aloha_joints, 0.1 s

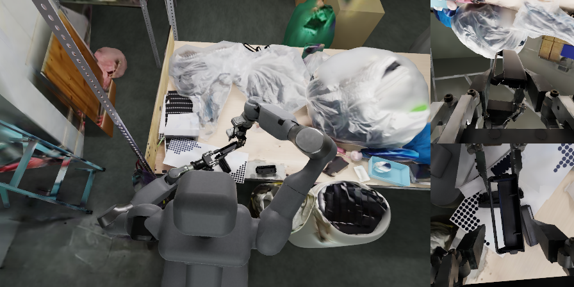R joints 64 64 -112 84 54 6 -63, 484 -91 206, -15 24 -96, 82 57 1, 61. L joints 54 -50 13 -109 143 3 -13, 448 -46 168, 57 -82 -1, 81 57 -12, 40. Camera -109 -20 1342, 46 2 -89, 9 -100 2
[0.947, -0.867, 0.235, -1.900, 2.487, 0.044, -0.223, 0.46, 1.113, 1.125, -1.948, 1.463, 0.937, 0.109, -1.105, 0.69]

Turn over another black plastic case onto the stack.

[0.947, -0.867, 0.235, -1.900, 2.487, 0.044, -0.222, 0.34, 1.098, 1.131, -1.952, 1.470, 0.931, 0.103, -1.086, 0.70]
